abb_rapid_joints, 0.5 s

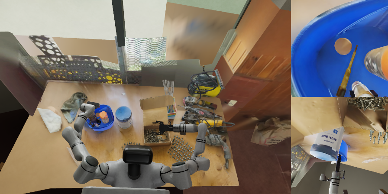R joints 22 96 -69 -76 -76 -100 267, 319 -110 275, 8 94 -32, -96 0 -27, 63. L joints -47 -81 113 47 115 78 -180, 417 361 64, 8 2 -100, -14 -99 -4, 34. Camera -140 -41 1419, 53 0 -85, 5 -100 2
T_ROB_R: MoveAbsJ [22.2,96.3,-68.8,-76.3,-75.9,-100.2,267.5], vmax, fine, tool0;
T_ROB_R: g_MoveTo 63.0;
T_ROB_L: MoveAbsJ [-46.8,-81.2,112.9,46.9,114.8,78.2,-180.4], vmax, fine, tool0;
T_ROB_L: g_MoveTo 33.7;

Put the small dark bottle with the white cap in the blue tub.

T_ROB_R: MoveAbsJ [21.8,96.3,-69.1,-76.3,-76.3,-100.3,267.4], vmax, fine, tool0;
T_ROB_R: g_MoveTo 64.0;
T_ROB_L: MoveAbsJ [-47.0,-81.3,112.9,47.1,114.8,78.3,-180.4], vmax, fine, tool0;
T_ROB_L: g_MoveTo 50.0;
